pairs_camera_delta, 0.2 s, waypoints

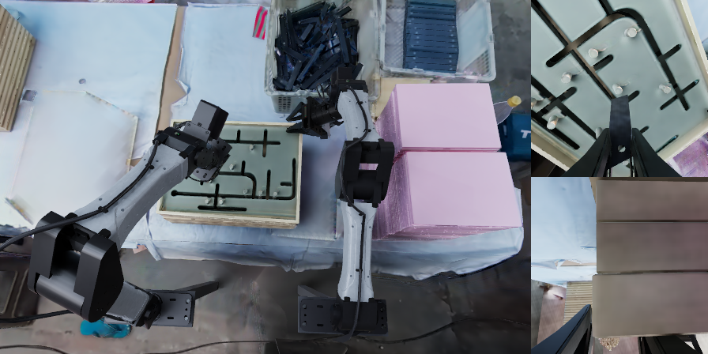R 76 -157 926, -76 16 63, -3 96 -29, 35. L -121 -42 780, 10 3 99, 57 -82 -3, 17. Camera 1006, -1 -28 -96

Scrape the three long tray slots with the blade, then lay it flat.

R: position x=+1 y=-10 z=-26 rotation rx=+1.0 ry=+0.2 rz=-0.1 grip=+1 | L: position x=-36 y=+21 z=-9 rotation rx=+1.9 ry=-1.5 rz=+7.8 grip=-17
